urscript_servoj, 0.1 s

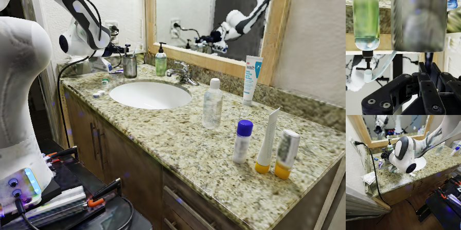R joints 57 37 -20 -102 -128 140 155, 676 442 143, 98 13 -17, -13 99 0, 12. Camera -92 -580 377, 67 60 -43, 67 -74 2
servoj([0.9991, 0.6433, -0.3464, -1.7810, -2.2376, 2.4517, 2.7091])
rq_move(221)

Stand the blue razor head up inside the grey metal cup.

servoj([0.9840, 0.6759, -0.3334, -1.7602, -2.2442, 2.4332, 2.7262])
rq_move(254)
